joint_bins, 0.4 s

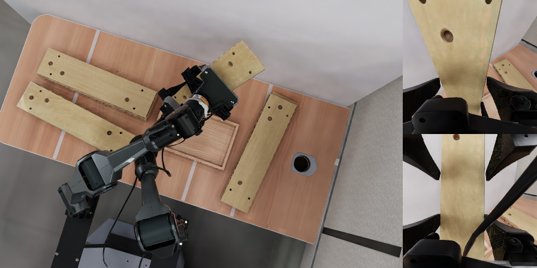R joints 30 90 -46 83 -55 -38, 396 -94 216, 89 -38 -26, -44 -86 -26, 91. L joints -46 112 -119 25 65 -15, 431 -135 291, 68 -13 -72, -43 -87 -25, 99. Camera 137 -197 1521, 12 4 -99, 33 -94 0

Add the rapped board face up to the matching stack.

128 128 128 128 128 128 130 128 128 128 128 128 128 255
